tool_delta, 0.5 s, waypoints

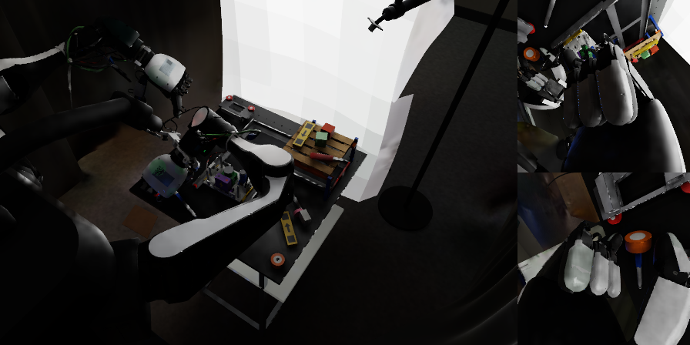R -239 871 677, 10 99 7, 75 -12 65, 46, tips 36 106 71, 37 36 77, 23 74 6, 39 72 -7, 54 70 -19. L -272 745 853, -20 81 -55, 98 13 -17, 75, tips 32 -124 77, 34 -24 81, 19 -74 13, 34 -73 -1, 49 -73 -14. Camera 899, 0 77 64, 100 0 0

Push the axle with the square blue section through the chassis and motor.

R501500508500500500454t501494499i500506498 L500500500500500500506t500501500i500499500l500500500
